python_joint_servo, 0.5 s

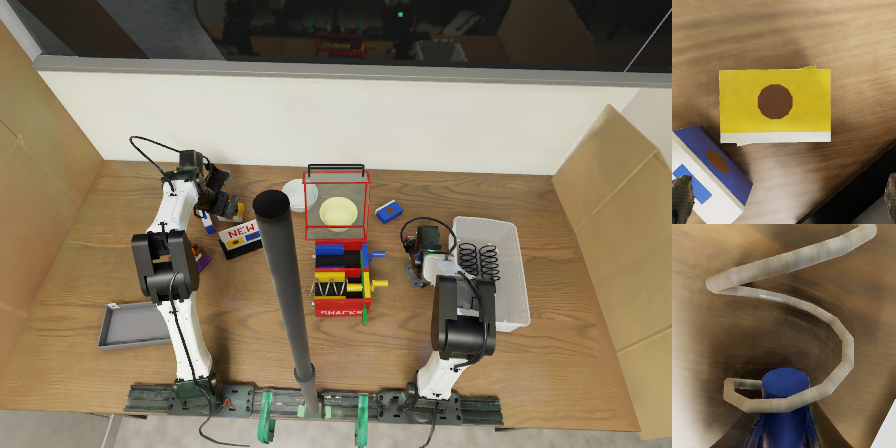R joints -2 100 53 -22 11 -28, 358 -302 21, 31 -21 -93, 33 -89 32, 20. L joints 9 125 109 -52 11 22, 509 310 104, 38 -11 -92, -24 -97 2, 92. Camera -112 -36 1008, 54 0 -84, 3 -100 2
right.servo_j([-0.041, 1.754, 0.920, -0.381, 0.198, -0.482])
right.gripper.move(0.020)
left.servo_j([0.164, 2.185, 1.898, -0.900, 0.185, 0.393])
left.gripper.move(0.092)

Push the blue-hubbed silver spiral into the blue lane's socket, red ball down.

right.servo_j([-0.033, 1.660, 1.027, -0.590, 0.194, -0.495])
right.gripper.move(0.000)
left.gripper.move(0.093)
